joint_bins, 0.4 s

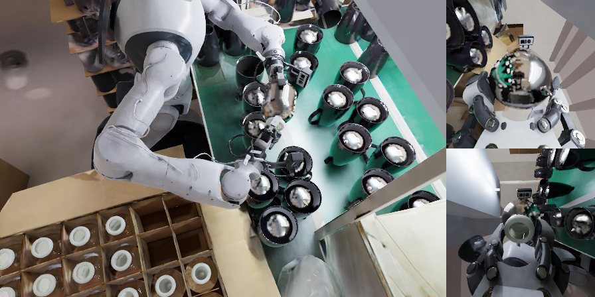R joints -13 25 0 -106 93 -22 63, 329 -381 406, 60 80 0, 0 0 -100, 60. L joints 33 -91 -32 -83 -41 16 -30, 356 -280 401, -4 -100 0, 0 0 100, 109. Camera 129 -823 1147, 4 45 -89, 100 -8 0

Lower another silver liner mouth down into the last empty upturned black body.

128 128 128 129 128 128 128 41 132 126 124 128 131 129 126 135
